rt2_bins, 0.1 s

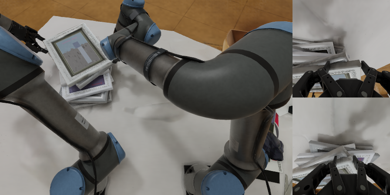R 583 180 155, -11 42 -90, -97 -26 0, 50. L 664 577 145, 18 -40 -90, 91 41 0, 88. Camera 79 -5 754, 42 1 -91, 2 -100 0

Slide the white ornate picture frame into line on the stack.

0 129 127 128 128 128 130 109 127 127 128 129 128 130 1
